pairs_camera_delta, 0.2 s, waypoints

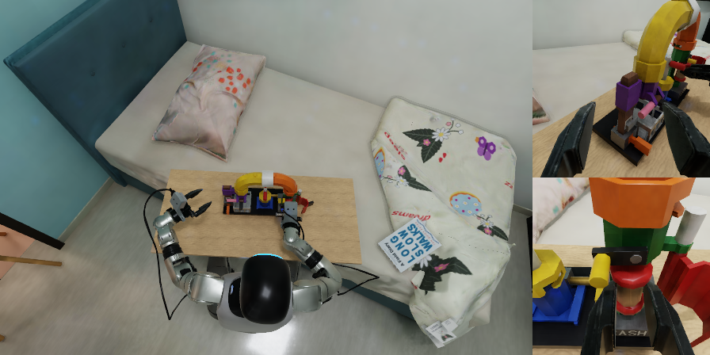R 88 99 1139, 1 -74 68, 100 2 0, 23. L -227 72 1055, 78 -54 32, 62 69 -37, 60. Camera 1226, 2 -48 -87

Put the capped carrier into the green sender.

R: position x=+2 y=-11 z=+7 rotation rx=-0.4 ry=-0.1 rz=+0.4 grip=-23 | L: position x=+0 y=+0 z=+0 rotation rx=+0.1 ry=+0.1 rz=+0.0 grip=-1
